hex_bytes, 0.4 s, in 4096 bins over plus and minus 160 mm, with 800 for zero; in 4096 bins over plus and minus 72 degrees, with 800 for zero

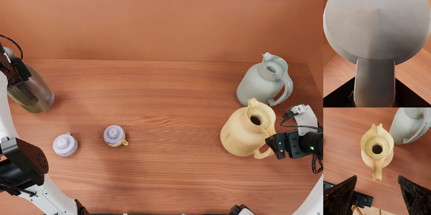R 372 571 228, -14 86 49, 96 0 27, 93. L -477 568 429, -38 82 44, 78 2 63, 28. Camera 840, 2 87 50, 100 -2 0

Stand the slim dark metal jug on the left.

8008008008008008000017608038D08017F3807FD3
